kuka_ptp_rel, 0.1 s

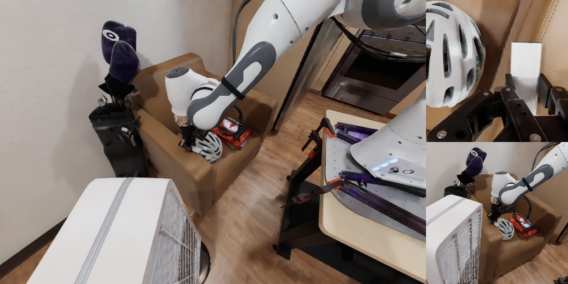R joints 13 58 7 -81 -8 138 20, 672 232 16, -1 0 -100, -8 100 0, 30. Camera 390 549 534, 31 -57 -76, -88 -47 0

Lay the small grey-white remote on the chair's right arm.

PTP_REL {A1 -0.11, A2 -1.49, A3 0.13, A4 -0.67, A5 0.12, A6 -0.78, A7 -0.05}
GRIP(0.0)
